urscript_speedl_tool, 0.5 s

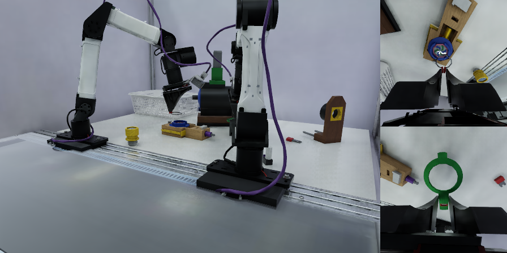R 178 201 944, 0 97 26, 100 1 -3, 28. L -69 177 1044, 22 97 -2, -18 2 -98, 11. Camera 284, 0 23 97, 100 0 0

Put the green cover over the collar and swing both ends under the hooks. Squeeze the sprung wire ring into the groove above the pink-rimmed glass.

speedl(in_tool([0.001, 0.000, -0.001, 0.00, 0.00, 0.00]), a=5) # right
rq_move(255) # right
speedl(in_tool([-0.009, 0.000, 0.032, 0.03, 0.05, 0.02]), a=5) # left
rq_move(255) # left
